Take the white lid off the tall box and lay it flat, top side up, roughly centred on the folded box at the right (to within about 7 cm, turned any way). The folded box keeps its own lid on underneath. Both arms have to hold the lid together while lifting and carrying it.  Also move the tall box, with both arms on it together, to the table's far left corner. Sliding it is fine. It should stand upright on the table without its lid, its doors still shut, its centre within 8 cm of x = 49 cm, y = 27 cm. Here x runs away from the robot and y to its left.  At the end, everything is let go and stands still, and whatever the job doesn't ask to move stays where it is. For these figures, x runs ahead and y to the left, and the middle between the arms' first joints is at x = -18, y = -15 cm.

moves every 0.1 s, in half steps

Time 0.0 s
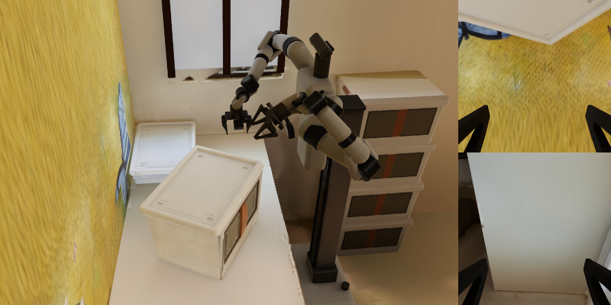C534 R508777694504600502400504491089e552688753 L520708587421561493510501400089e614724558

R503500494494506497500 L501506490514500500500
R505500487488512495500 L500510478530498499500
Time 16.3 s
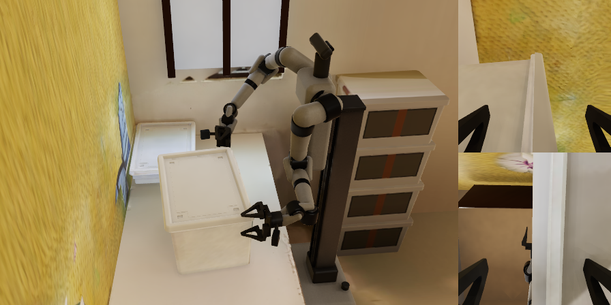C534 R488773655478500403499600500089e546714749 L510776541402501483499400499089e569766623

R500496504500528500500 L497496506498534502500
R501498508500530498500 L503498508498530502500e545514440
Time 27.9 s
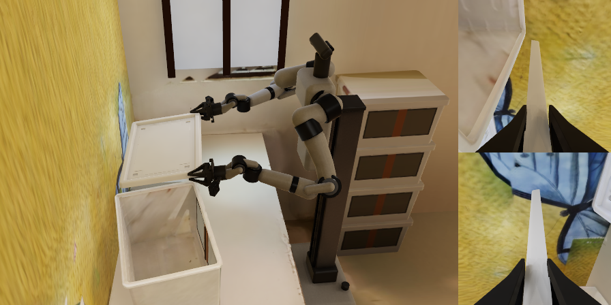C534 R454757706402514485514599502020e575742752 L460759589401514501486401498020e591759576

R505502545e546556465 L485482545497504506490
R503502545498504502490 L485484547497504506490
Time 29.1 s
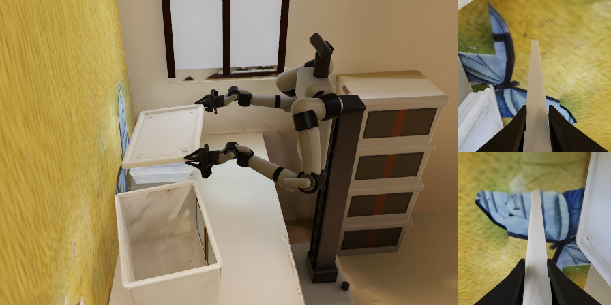C534 R457765740401516493516599499020e589758737 L454765623402516509484401501020e573755577

R495496544499502506490 L482492550499504506490
R496496542501502506490 L481492546499502506490
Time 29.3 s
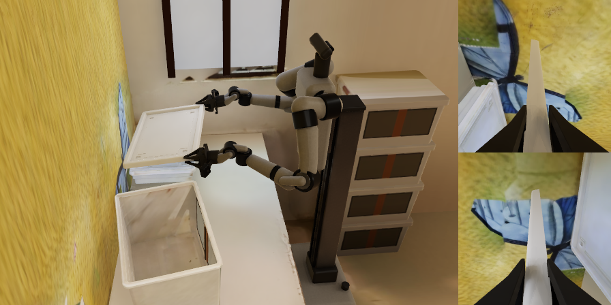C534 R458767744402517494517599499020e589759737 L453767628402516510484401501020e570754579

R496498552501504508490e488512483 L482500558499504508490
R499506562501504506490e486514480 L480506572501506506490e459496530
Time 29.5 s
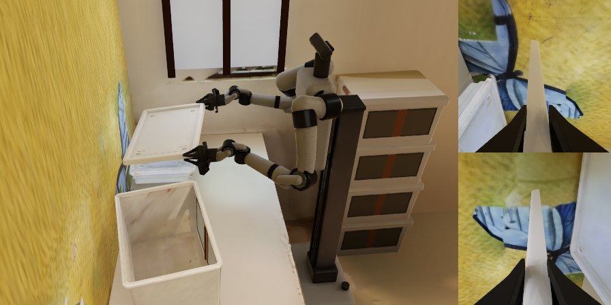C534 R458770750402517496517599499020e588760735 L451769634402516512484401501020e567755582

R498502540501504506490 L485500549501504506490e464486512
R494500540501504508490 L481498546501504508490
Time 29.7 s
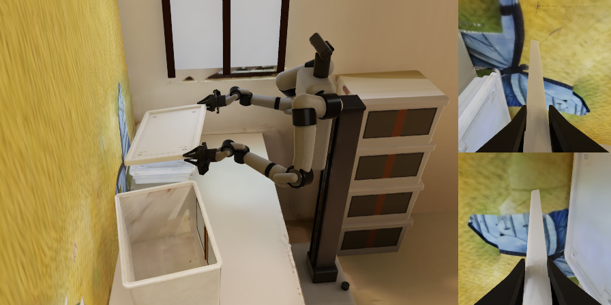C534 R459773754402517497517598498020e588760734 L450772638402517513483401502020e564754584

R493502548501504510490 L478506554501504508490
R500516560501504506490e475508485 L480518570501506506490
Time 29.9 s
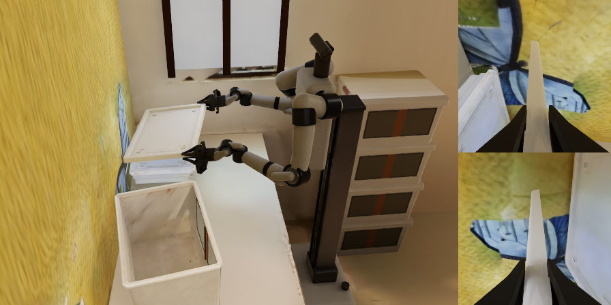C534 R459776760401517499517599498020e586760734 L449775644402516514484401502020e562755587

R497506542e474514477 L487508549501504506490
R494506536501502508490 L485508545501504508490e475496523
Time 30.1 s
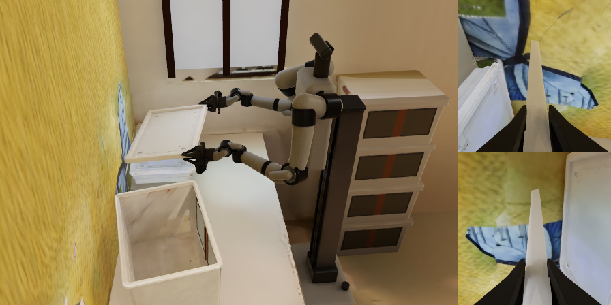C534 R460779764401517500517599498020e585762732 L448778648403516515484401502020e560756591

R494514542501504508490 L483518548501504508490e474496531
R498530552502504504490e471502491 L481528562501506506490
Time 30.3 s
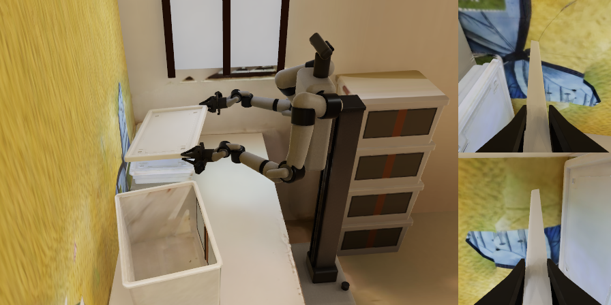C534 R460781767401516501516599498020e584761732 L447780651403515516485401502020e558755593

R494514534e468508482 L488516541502504504490
R491512529501502506490 L488518539501504506490
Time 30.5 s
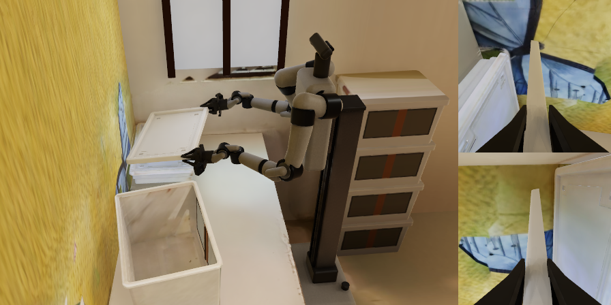C534 R461786772402518502518598498020e581762731 L447786656403518518483402502020e557756597

R490524533501504508490 L484528540501504508490
R496540540501504506490 L486544551501506506490
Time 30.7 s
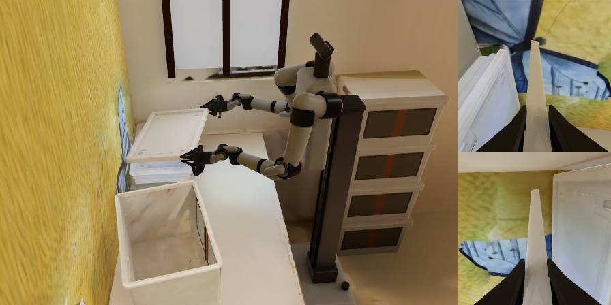C534 R461790775401516503516599497020e579762731 L445789659403516519485401503020e556756600

R493520525503502506490e468498495 L490524533501504506490
R489518523503502506490e463498492 L491526527501502506490
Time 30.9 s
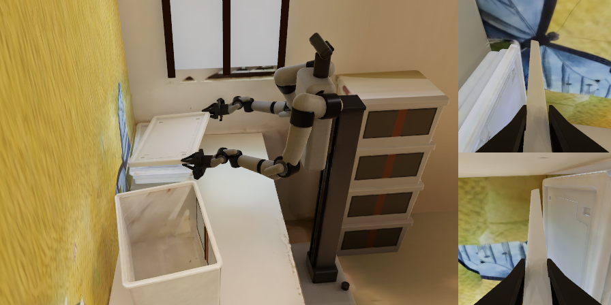C534 R463797778402518504518598497020e577761731 L445796662404518520483402503020e555757604

R484520518501502508490 L487530523501502508490
R488526519501502506490 L489532525501502506490
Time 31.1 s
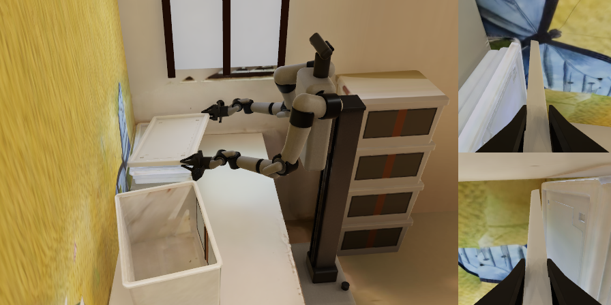C534 R462800779401516505516599497020e574761731 L444799664403516521485401503020e554757608

R490522515 L492528519
R489502511503500506490 L493510513503502506490
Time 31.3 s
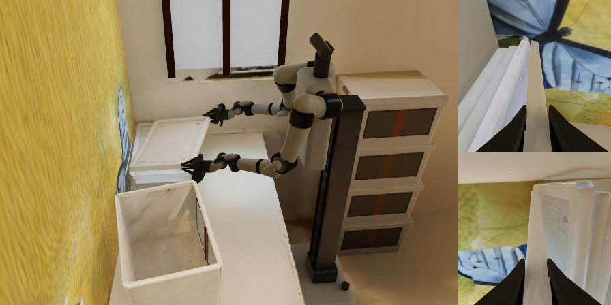C534 R463806781402518506517598496020e572760732 L444805666404517521484401503020e553757611

R485492508503500508490 L493502511503502506490
R483494506503498508490 L493504507501502506490
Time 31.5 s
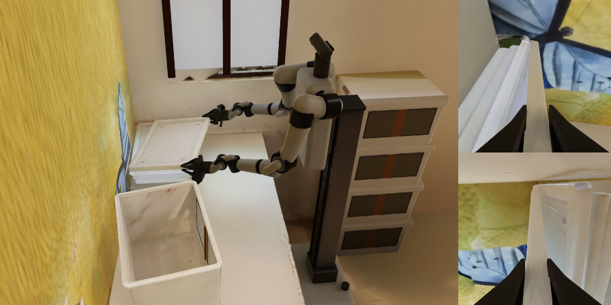C534 R463807781402517506517599497020e571760732 L444806666404516521484401503020e553757612

R485496506503500506490 L495506510
R487494507503500506490 L495504510e502504518
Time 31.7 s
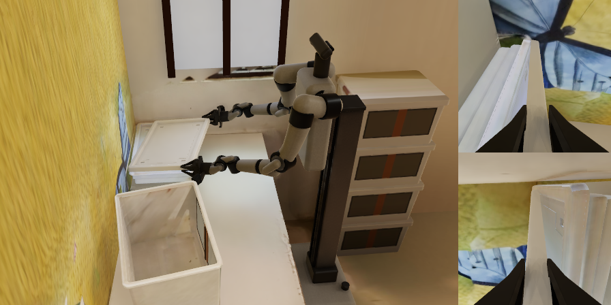C534 R462809781401516506515599497020e569759733 L443808666403515521485401503020e553757613

R489496505 L495502508e502504516
R491496505 L499502508
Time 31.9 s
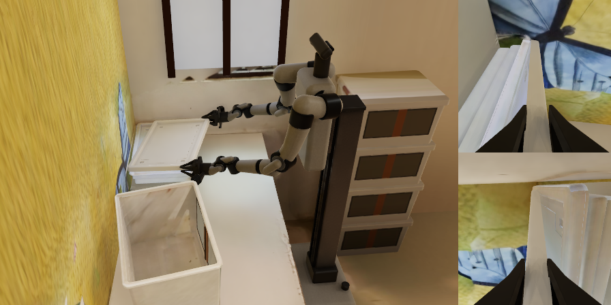C534 R462809781401515506514599497020e568758733 L443808666403514522486401503020e553758615

R491498505 L499506508
R492500503 L497506506
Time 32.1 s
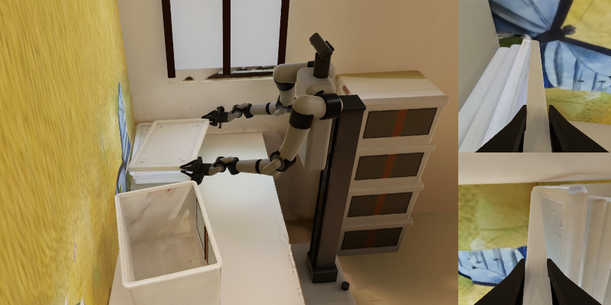C534 R462810782401514506514599497020e567758734 L443809667403514521486401503020e553757615

R494502503 L499506506
R496504502 L500506504
